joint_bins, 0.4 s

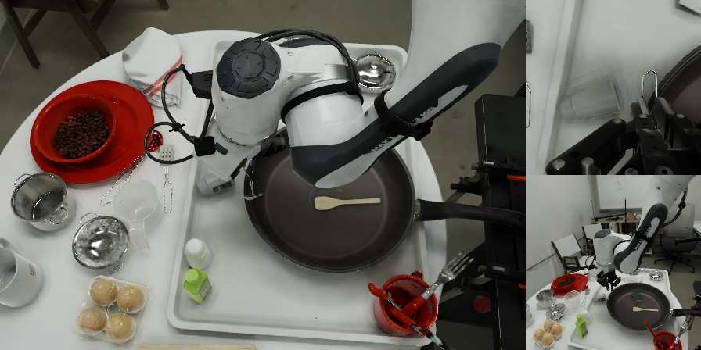R joints -8 39 3 -109 -27 151 -87, 638 -75 91, 8 -21 -98, -96 -27 -2, 13. Camera 557 303 785, 6 -45 -89, -99 -13 -1

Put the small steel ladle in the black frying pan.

138 123 121 104 115 144 144 0
